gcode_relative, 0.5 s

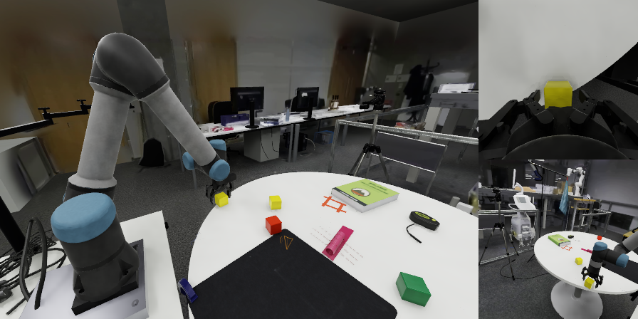R 434 228 28, -1 0 -100, -99 -11 1, 85. Camera 171 -492 541, 43 83 -37, 88 -47 -3

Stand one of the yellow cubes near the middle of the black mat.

G91 G1 X0.4 Y0.1 Z0.5 A-0.3 B-0.2 C-0.1 S45.0
